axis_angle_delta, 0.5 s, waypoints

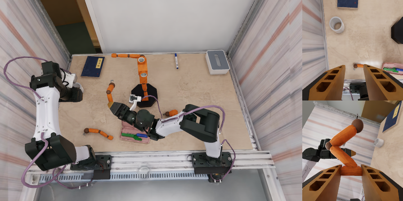R 214 179 227, 55 83 11, 29 -6 -95, 40. L 265 364 222, 34 0 -94, -1 -100 -1, 39. Camera -171 4 939, 50 -1 -87, -2 -100 0

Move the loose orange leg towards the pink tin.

right position: 0.5 1.7 -4.1; rotation: -0.89 -0.33 0.32 18.8; gripper: 2.9
left gripper: 3.9
